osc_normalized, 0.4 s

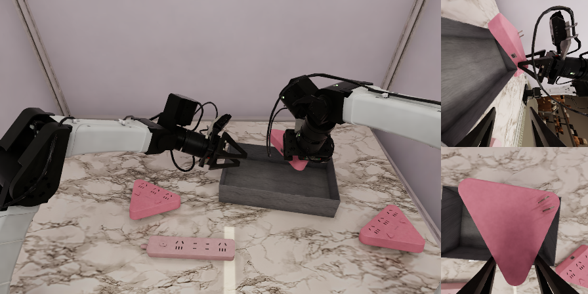R 381 -210 146, 41 -3 -91, -6 -100 0, 57. L 369 -54 152, -8 -94 -33, -39 -28 88, 51. Camera -168 -8 632, 77 0 -64, 1 -100 1

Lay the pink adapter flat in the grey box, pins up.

[0.001, -0.019, -0.043, -0.016, 0.027, -0.001, 0.67, -0.159, 0.042, 0.047, -0.030, -0.545, -0.470, -0.08]
